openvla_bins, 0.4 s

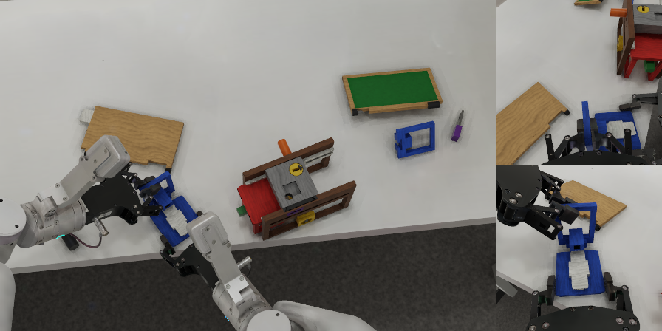R -97 105 1091, -52 -52 68, 82 -53 22, 61. L -150 32 1062, 67 -22 71, 58 75 -31, 8. Camera 1060, 0 -39 -92

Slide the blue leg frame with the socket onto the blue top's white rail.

128 127 128 128 128 128 72 131 131 129 128 126 127 0
